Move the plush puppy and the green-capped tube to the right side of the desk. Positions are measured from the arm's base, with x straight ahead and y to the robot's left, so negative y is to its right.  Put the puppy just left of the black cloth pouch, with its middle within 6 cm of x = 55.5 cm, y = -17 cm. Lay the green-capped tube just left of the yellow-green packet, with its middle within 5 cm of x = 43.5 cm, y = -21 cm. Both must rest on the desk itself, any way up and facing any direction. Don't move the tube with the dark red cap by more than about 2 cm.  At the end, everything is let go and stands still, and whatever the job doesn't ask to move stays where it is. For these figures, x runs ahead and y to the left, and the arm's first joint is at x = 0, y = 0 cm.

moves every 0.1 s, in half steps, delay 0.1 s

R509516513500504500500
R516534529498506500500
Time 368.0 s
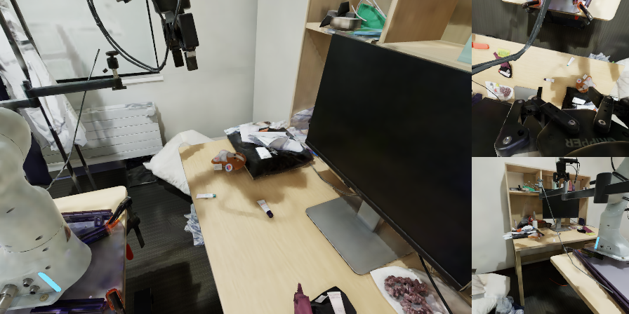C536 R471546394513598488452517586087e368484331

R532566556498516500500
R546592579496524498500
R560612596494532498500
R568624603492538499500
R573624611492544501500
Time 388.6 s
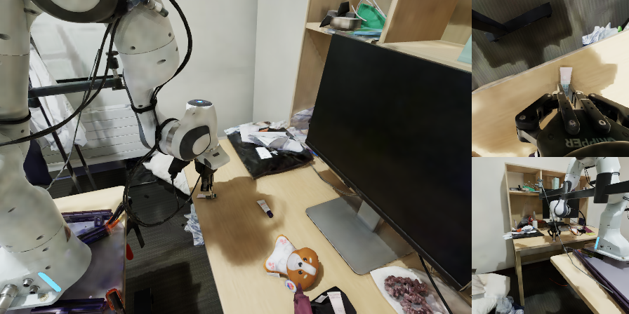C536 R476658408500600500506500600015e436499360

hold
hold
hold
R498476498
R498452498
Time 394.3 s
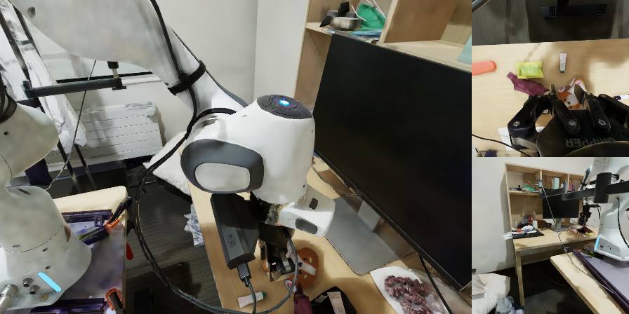C536 R516620319502600497472503596042e420486331

R481500512506498504500
R483500511506496504500
R485500511506496504500
R485498511506496504500
R487498509504498504500
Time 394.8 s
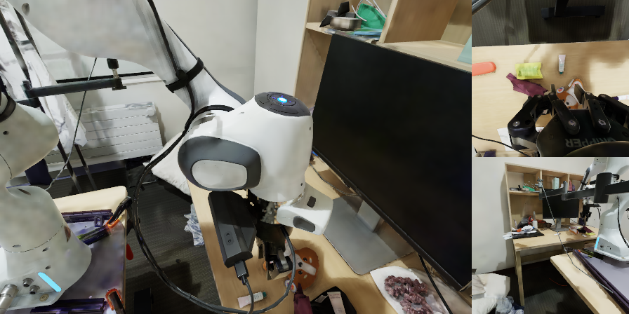C536 R515620320501600498472502596042e419485331

R490496505
R494496502
R498496500
hold
hold
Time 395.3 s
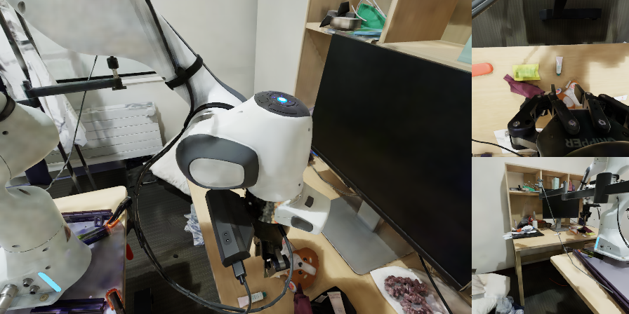C536 R514620321500600500471500596042e418485331

hold
hold
hold
hold
hold
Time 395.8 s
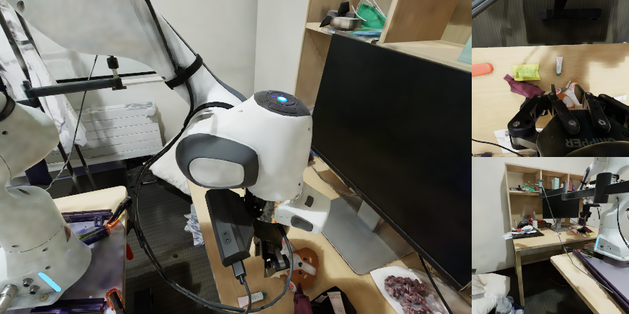C536 R514620320500600500471500596042e418485331

hold
hold
hold
hold
hold
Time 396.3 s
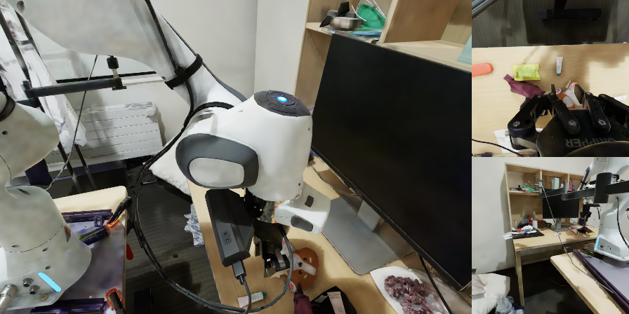C536 R514620320500600500471500596042e418485331

hold
hold
hold
hold
hold
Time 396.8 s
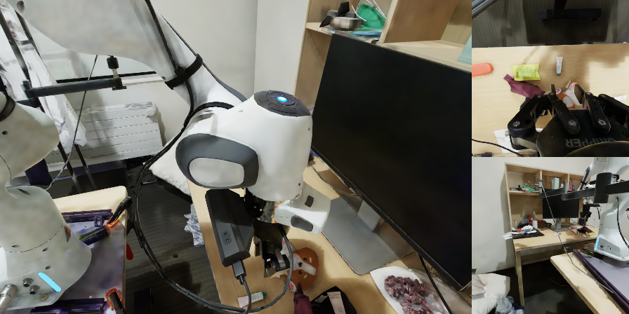C536 R514620320500600500471500596042e418485331

done
